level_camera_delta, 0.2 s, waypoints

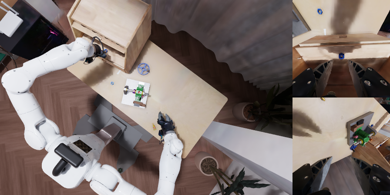R 120 1115 -59, -14 68 72, -79 -52 34, 52. L -300 1052 368, 18 94 29, -86 0 51, 40. Camera 1280, 0 100 5, 100 0 0

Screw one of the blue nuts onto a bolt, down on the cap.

R500500500500500500499 L503516505500500500499
